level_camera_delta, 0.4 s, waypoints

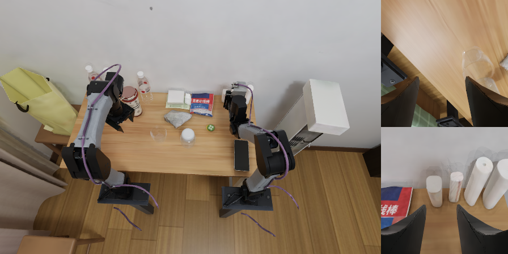R 217 837 622, 5 21 98, 100 0 -6, 39. L -272 782 427, -14 98 10, 54 -1 84, 60. Camera 977, 1 88 47, 100 -1 0

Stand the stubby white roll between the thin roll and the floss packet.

R523464447503499500499 L500500500500500500501
